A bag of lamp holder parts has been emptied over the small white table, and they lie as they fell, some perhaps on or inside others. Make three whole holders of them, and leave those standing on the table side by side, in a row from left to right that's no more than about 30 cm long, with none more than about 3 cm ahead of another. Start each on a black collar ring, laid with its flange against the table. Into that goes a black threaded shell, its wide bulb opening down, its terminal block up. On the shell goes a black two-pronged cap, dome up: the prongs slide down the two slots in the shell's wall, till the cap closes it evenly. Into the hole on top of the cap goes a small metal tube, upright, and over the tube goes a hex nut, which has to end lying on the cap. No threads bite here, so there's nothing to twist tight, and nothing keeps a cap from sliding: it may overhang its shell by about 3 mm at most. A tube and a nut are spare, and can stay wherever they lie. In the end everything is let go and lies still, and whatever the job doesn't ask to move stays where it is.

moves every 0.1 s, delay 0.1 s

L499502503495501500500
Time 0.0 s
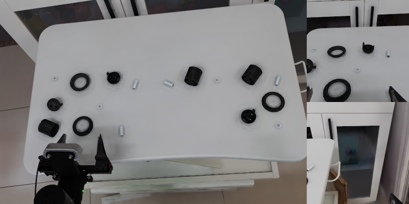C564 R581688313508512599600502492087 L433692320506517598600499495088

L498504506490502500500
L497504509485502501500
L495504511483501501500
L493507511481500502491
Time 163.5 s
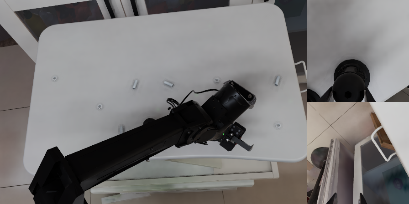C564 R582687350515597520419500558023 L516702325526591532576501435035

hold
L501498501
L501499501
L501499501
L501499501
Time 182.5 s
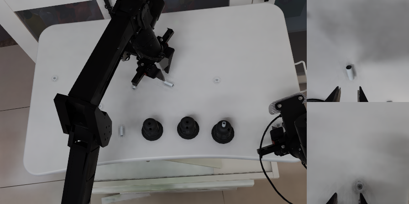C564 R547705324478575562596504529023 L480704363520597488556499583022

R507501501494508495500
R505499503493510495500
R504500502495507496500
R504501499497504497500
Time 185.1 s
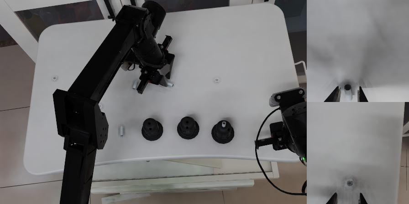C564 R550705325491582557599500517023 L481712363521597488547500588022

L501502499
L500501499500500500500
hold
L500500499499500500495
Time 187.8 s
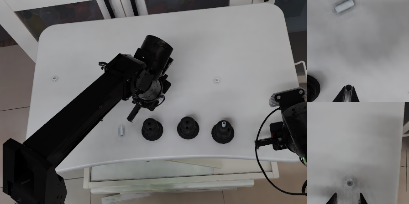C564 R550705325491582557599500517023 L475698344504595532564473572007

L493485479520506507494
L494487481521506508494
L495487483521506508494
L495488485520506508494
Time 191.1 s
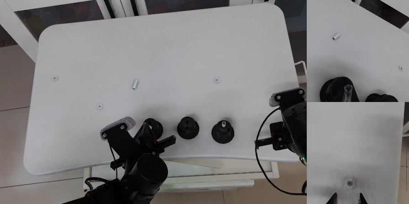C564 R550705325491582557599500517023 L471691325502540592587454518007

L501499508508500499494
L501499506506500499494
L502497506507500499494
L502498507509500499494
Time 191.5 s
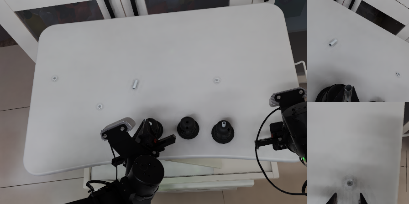C564 R550705325491582557599500517023 L471691327502533594587453515007

L501502506508500499494
L501502504506500499494
L501504503505500500494
L501504502504500500494
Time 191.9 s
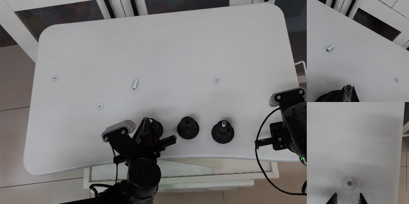C564 R550705325491582557599500517023 L471692329502525597587452511007

L501503501502501500494
L501504500500501501494
L501507499498501502494
L501507499
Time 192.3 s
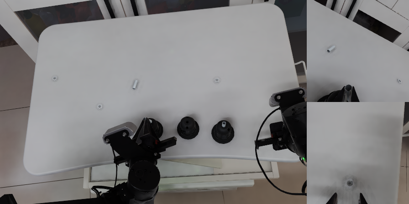C564 R550705325491582557599500517023 L470694329501524597588453511007

L501506500
L501504500
L501503500
L501503500
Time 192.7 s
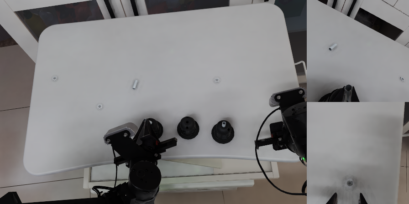C564 R550705325491582557599500517023 L470695329501524597588454511007

L501503500
L501503499
L500503499499502501494
L501502500499503506494
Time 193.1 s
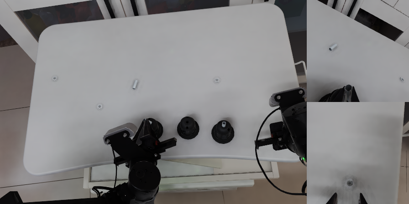C564 R550705325491582557599500517023 L470695329501524597588453511007

L502502500499504510494
L504501500499504513494
L504501500499505514494
L503501501499504514494
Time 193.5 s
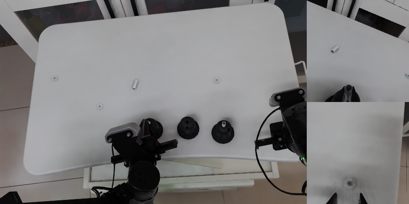C564 R550705325491582557599500517023 L470695329500524597594466508007

L504501500499504514494
L504501500499505514494
L505501500499505515494
L505502501499505514494
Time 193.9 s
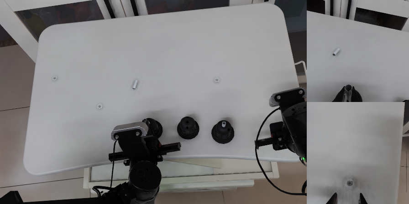C564 R550705325491582557599500517023 L470696329500524597598481505007

L505502501499504514494
L505502501499504512494
L505502501500504511494
L504502500500503506494
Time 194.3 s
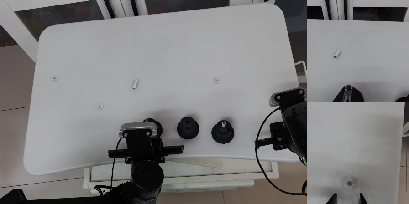C564 R550705325491582557599500517023 L471697329500525597600499500007

L504501500
L503500500
L502501500
L502501500
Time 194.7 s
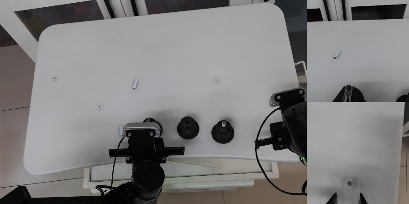C564 R550705325491582557599500517023 L471697329500524597600501500007

L502501500
L502500500
L502500500
hold
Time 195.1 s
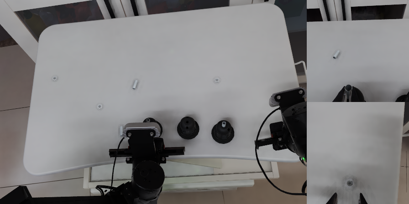C564 R550705325491582557599500517023 L471697329501524597600501499007

hold
hold
hold
L500501500500500501514
L499501500500499501514
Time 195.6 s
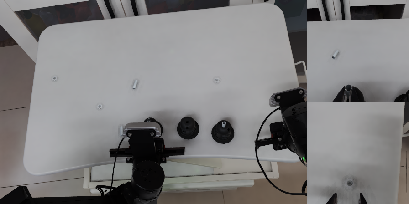C564 R550705325491582557599500517023 L472697329501524597600501499009

L498499499498500502510
L497497498497500504500
L495494497492500503500
L494492497487500503500
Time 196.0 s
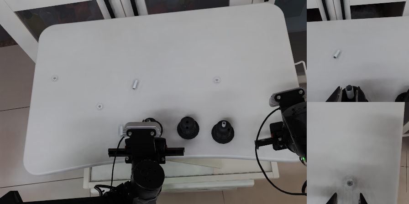C564 R550705325491582557599500517023 L471696328501527596600504498019

L491498498482500501500
L488506498478500500500
L487509498477499499500
L489506498478499498500
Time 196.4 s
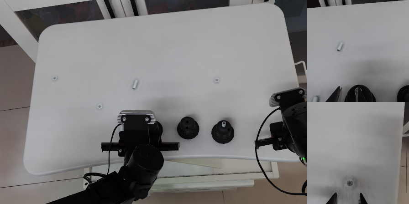C564 R550705325491582557599500517023 L468694329501547588600504497019

L489506498478499498500
L489506499478499498500
L489506499478499499500
L489507498478499499500
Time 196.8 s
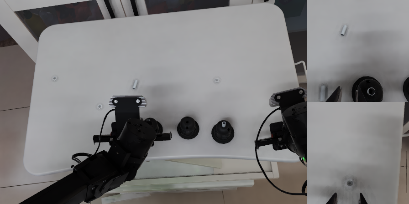C564 R550705325491582557599500517023 L465695329501569573600501498019

L489507497478499499500
L489507497478499499500
L489507498478499500500
L489507498479499500500
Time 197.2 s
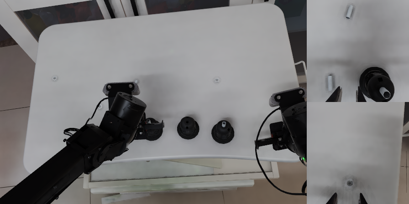C564 R550705325491582557599500517023 L460697330500587549600499501019

L489507497478500500500
L489506496478500499500
L489507496478500499500
L489507495478500500500
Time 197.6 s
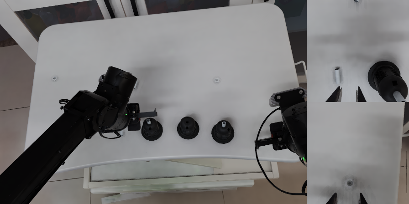C564 R550705325491582557599500517023 L457699331501597524600499503019

L490508495478500500500
L490507495478500500500
L491508495478500499500
L492507494479500499500
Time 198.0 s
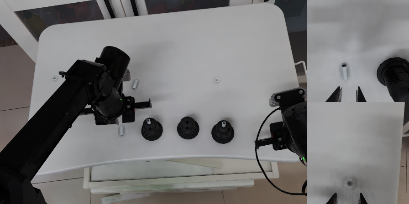C564 R550705325491582557599500517023 L453702332500600498600500504019

L495505493485500500500
L497503495489500500500
L498503498491499500500
L498505500491499500500
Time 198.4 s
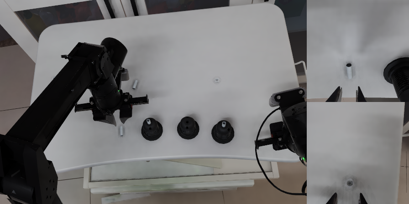C564 R550705325491582557599500517023 L452704332501599484600500505019

L497505500491499500500
L498503498493500500500
L498500497496500500500
L499498496
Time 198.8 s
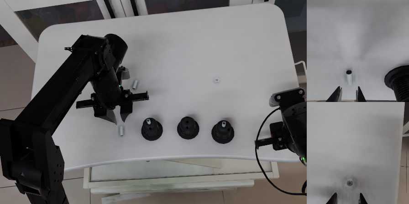C564 R550705325491582557599500517023 L452705333501598478600500506019

L499498496
L499499496
L499499496
L499499497
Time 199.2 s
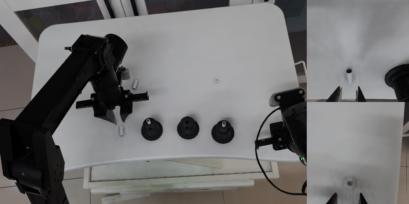C564 R550705325491582557599500517023 L452705333501597477600501505019

hold
hold
hold
hold
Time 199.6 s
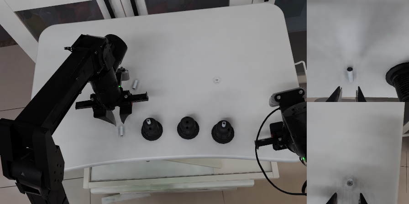C564 R550705325491582557599500517023 L452705332501597476600501506019

L500503500500500500505
L500506500501500500505
L501508499
L501507500
L500506500
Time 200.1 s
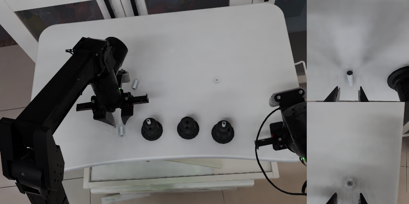C564 R550705325491582557599500517023 L452707332501597476600501506023

L500506499
L500507499
L500505500
L501506500
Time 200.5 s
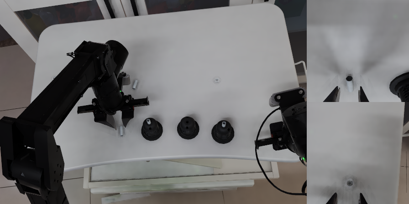C564 R550705325491582557599500517023 L451710331501597476600501506023

L501507499
L500508499
L500506499
L500504499
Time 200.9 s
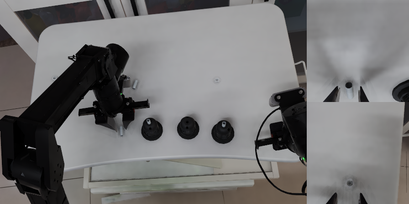C564 R550705325491582557599500517023 L451712331501597476600501506023

L500503499500500500500
hold
hold
L500502499499500500495
L500502499499500500495
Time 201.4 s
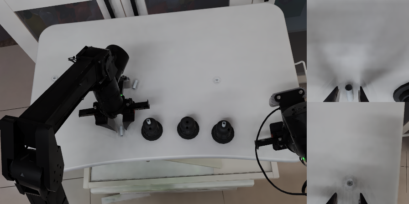C564 R550705325491582557599500517023 L451713330501597477600500506023

L500502499499500500491
L500501499500500501493
L499501500500500501483
L498501500500500501486
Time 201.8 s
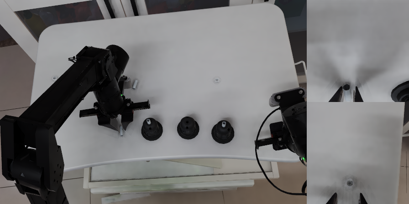C564 R550705325491582557599500517023 L452713330502597476600499506007

L497501500500500502494
L498501500500500502494
L498501500500500502494
L497501500
L497501500
L497501500
L497501500
L497501500
L498501500
L498501500
L499495500502500500494
L501489501504500498494
L506475501510499496494
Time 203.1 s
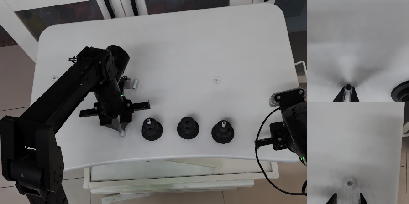C564 R550705325491582557599500517023 L452712330502597477600500505007

L512464502516498493494
L522458501519498492494
L530458500519498491494
L536463500519499490494
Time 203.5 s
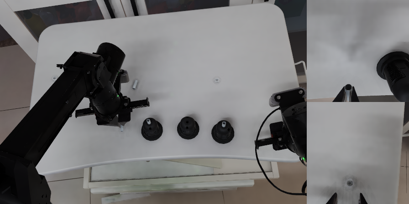C564 R550705325491582557599500517023 L456700330507600495600493506007

L537468500520498490494
L538475501520498491494
L536478502521498491494
L533482502521498491494
